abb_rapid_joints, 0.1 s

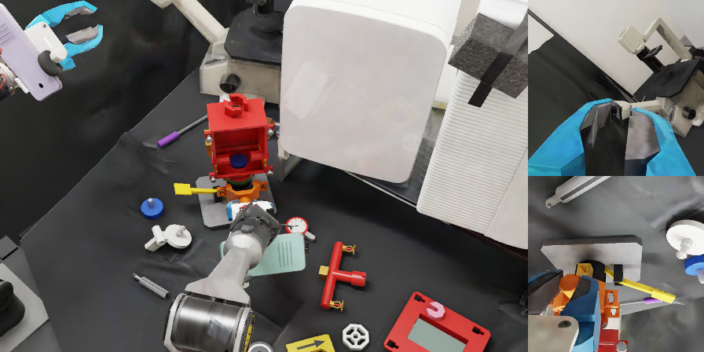R joints 24 94 -58 33 27 -91, 422 -40 84, 45 44 -78, -69 73 1, 21. L joints 11 63 -69 -40 22 -135, 427 295 411, 100 -9 -5, -9 -66 -74, 22. Camera -191 -482 1119, 53 34 -78, 54 -84 0
T_ROB_R: MoveAbsJ [23.5,93.9,-57.8,32.6,26.6,-91.1], vmax, fine, tool0;
T_ROB_R: g_MoveTo 21.0;
T_ROB_L: MoveAbsJ [11.2,62.8,-68.9,-39.9,22.2,-134.7], vmax, fine, tool0;
T_ROB_L: g_MoveTo 22.0;

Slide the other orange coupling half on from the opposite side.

T_ROB_R: MoveAbsJ [24.0,94.3,-58.5,33.1,25.8,-91.6], vmax, fine, tool0;
T_ROB_R: g_MoveTo 0.0;
T_ROB_L: g_MoveTo 22.7;
